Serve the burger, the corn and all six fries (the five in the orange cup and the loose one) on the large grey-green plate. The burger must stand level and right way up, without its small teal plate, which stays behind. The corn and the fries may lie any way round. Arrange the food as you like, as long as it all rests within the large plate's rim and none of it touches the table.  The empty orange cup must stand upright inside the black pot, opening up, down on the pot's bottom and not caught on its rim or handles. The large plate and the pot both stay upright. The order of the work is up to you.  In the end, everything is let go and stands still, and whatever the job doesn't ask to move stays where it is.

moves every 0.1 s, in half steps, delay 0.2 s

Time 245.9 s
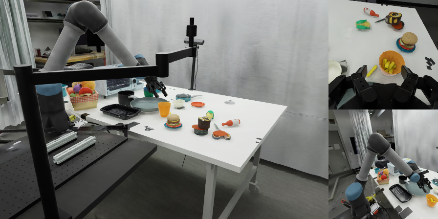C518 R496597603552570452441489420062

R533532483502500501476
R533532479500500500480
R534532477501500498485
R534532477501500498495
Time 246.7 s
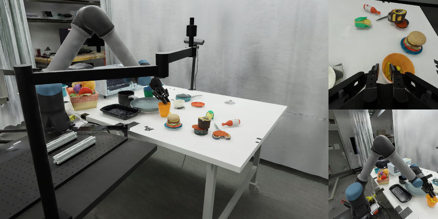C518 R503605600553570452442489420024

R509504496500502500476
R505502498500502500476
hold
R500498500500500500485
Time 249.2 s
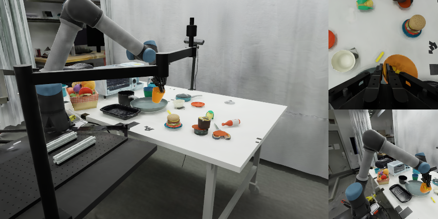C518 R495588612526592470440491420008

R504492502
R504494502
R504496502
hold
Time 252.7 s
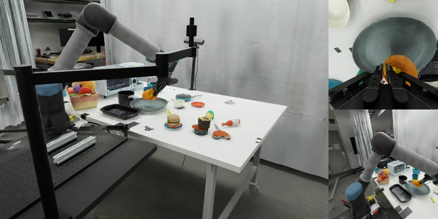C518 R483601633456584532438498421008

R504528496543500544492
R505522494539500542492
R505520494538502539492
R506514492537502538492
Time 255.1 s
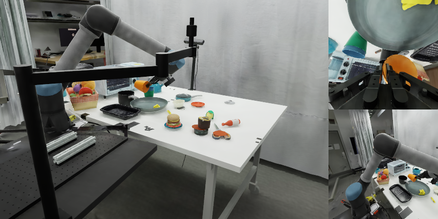C518 R467585640435565540459514410008

R464474513494488481492
R479486507496494489492
R485494504
R490498502
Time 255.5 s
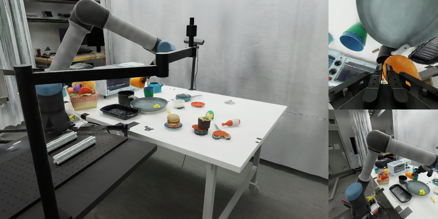C518 R462580643441574533467515407008

R493498501
R493498501
R496500500
hold
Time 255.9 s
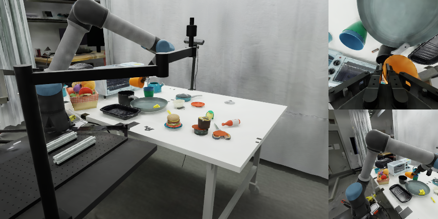C518 R461580643442575532468515406008

hold
hold
hold
R495504502499496497492
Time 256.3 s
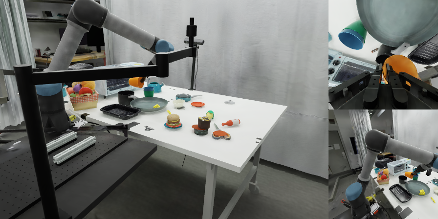C518 R461580643442575532468515406008

R475512510493488487492
R448524519484474474492
R420534530477460457492
R398538539470448438492
R387536547469440424492
R385524552469438411492
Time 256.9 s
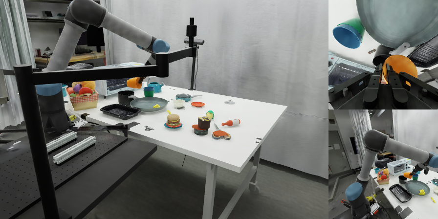C518 R454583646448583520481511402008

R388506558474440404492
R396488560479446403492
R406470558488454407492
R420462552495464420492
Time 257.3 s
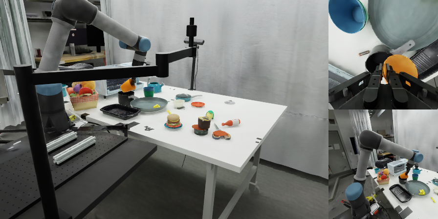C518 R438586653485599497512499401008

R439464541499474439492
R460472527500484460492
R477482515500492478492
R487490507501496489492
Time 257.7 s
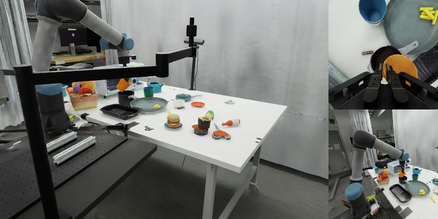C518 R431582658512599495523492403008

R494496504
R497498501
hold
hold
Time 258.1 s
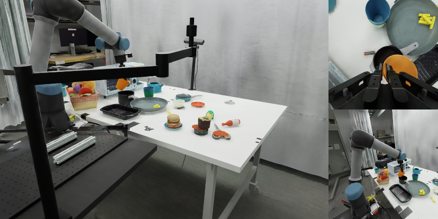C518 R429581659516599496524492403008

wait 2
R502502501502500492492
R502502501502500483492
R504504502504500469492
R505506503507500459492
R506508501509500451492
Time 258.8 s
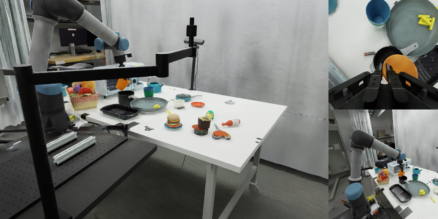C518 R429581659521598496524491403008

R506508501510500445492
R506514501511500443492
R506522501512500441492
R504532500511500447492
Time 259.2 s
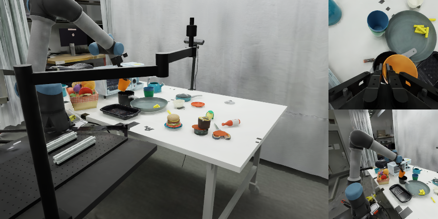C518 R430582659541591500522490403008

R504540500508500453492
R503546499507500459492
R503544499505500467492
R501546498504500475492
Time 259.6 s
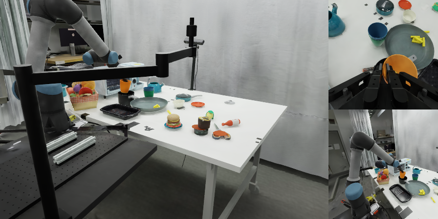C518 R431586659561579504520490402008

R501548498502500483492
R501550498502500487492
R501554498500500491492
R500554500500500491492
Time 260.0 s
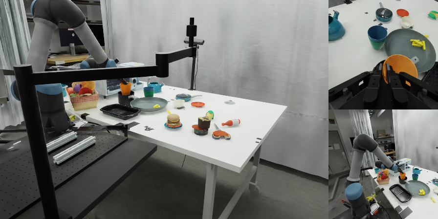C518 R431590659568573505519490402008

R500556500500500491493
R500546500499500493493
R500546500
R499546497
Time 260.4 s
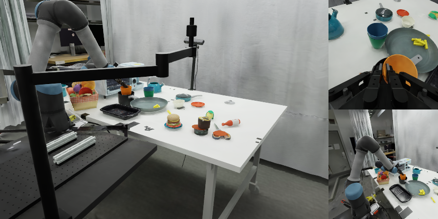C518 R431596659571571506518490402008

R499550497
R499544497
R498534499
R500524500
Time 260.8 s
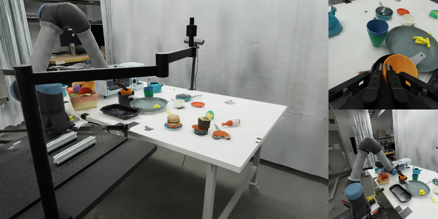C518 R431601659572570506518490402008

R500516500499500502514
R500512500499500502511
R500508500499500502511
R500508500500500500511
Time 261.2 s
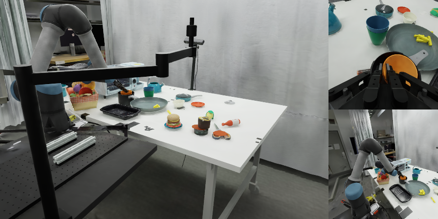C518 R431602659571570506518490402009

R501506498500500500507
R501506498
hold
hold
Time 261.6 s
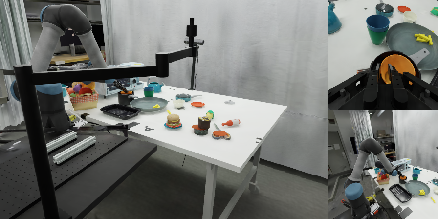C518 R431603659571570506518490402018

hold
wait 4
R494464499
R485430499
R495410493500502504507
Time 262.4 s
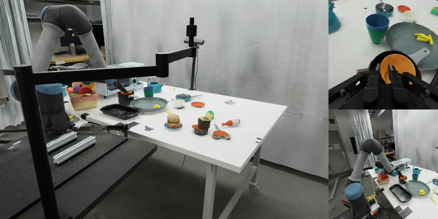C518 R431603659571570506518489402018

R506402487502506510507
R539398470504512522526
R571396457505520534526
R594392446507526544540
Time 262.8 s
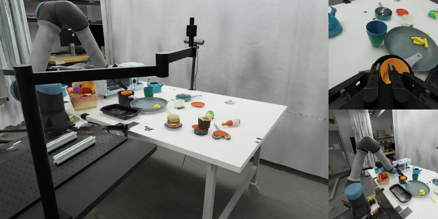C518 R431594658569572505517490402022

R609390438509530549537
R600400443509528545538
R589412448509524540527
R563434464506516528519
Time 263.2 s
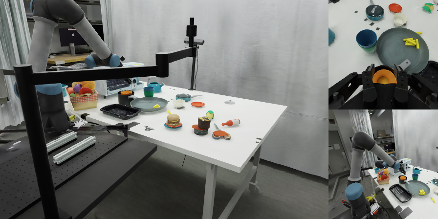C518 R442582651555583500508494400053

R539454479504510518509
R522470491504506509500
R511480496
R506486501
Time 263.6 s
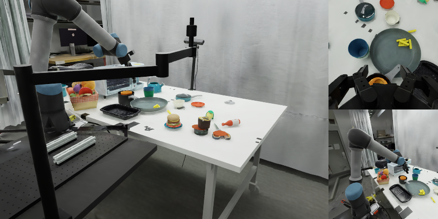C518 R449576647545589498502497400071

R504488502
R503490504
R501494503
hold
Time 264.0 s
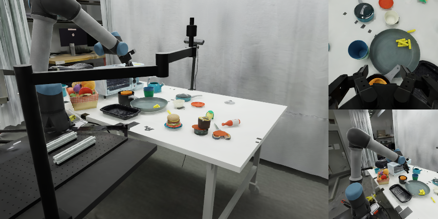C518 R450574647545589499501498400071

hold
hold
hold
R511504501497500501500
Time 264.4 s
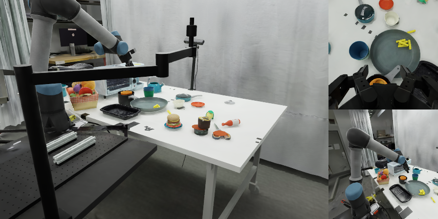C518 R451574647545589499501498400071

R547510501497502505500
R599520498495506511500
R665534488493510519500
R731550472491514527500
R698546471493512523500
R739558447495514529500
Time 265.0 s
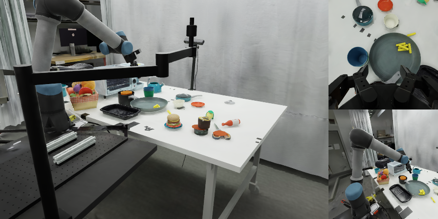C518 R464576647541591496498496400071

R773572415497518532500
R724562424498514526500
R758576387502518532500
R690560407502512523500
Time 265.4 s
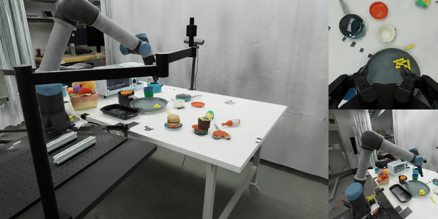C518 R493582640530595492493494400071

R723574368504516529500
R667560393503512521500
R698576353507516526500
R648560382506512519500
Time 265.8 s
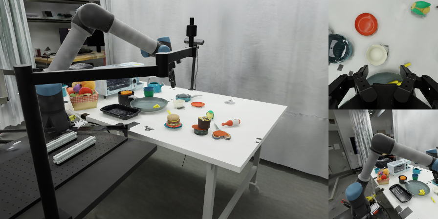C518 R519589628519598492487494401071

R672574344509514522500
R679582317513516524500
R643568348510512521500
R638572336511514519500
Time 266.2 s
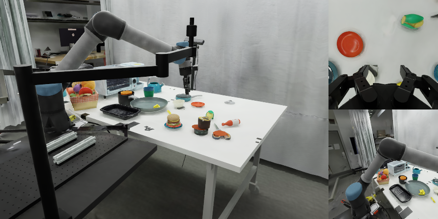C518 R539596612510599494482496402071

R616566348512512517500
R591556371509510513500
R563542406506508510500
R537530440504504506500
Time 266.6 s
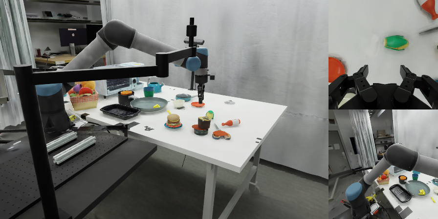C518 R556603593503600498477499403071

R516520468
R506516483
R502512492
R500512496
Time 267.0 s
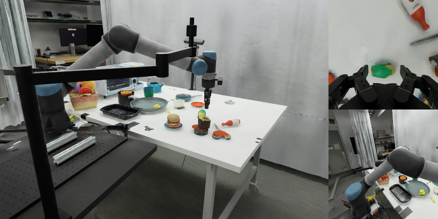C518 R560606586501600500475500403071

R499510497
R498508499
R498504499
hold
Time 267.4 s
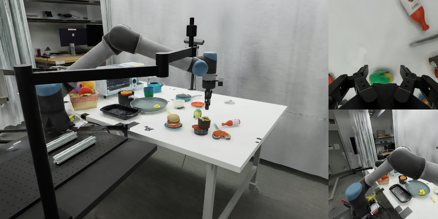C518 R561607586500600500475500403071

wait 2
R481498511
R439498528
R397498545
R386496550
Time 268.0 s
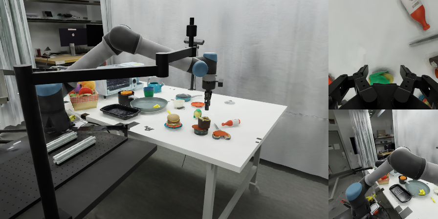C518 R559608586500600500475500403071

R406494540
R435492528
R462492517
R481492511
